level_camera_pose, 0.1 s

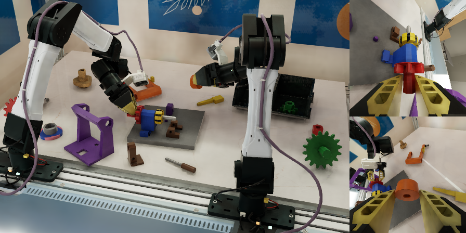R 78 633 1244, -80 46 38, 57 42 70, 44. L -123 687 1148, 58 51 -63, -14 -70 -70, 20. Camera 756, 0 52 85, 100 0 0
R519658561420546538557542570044 L469672537558551437486430430020

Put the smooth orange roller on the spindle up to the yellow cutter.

R516649558415536539548520585000 L469672537558551437486430430000
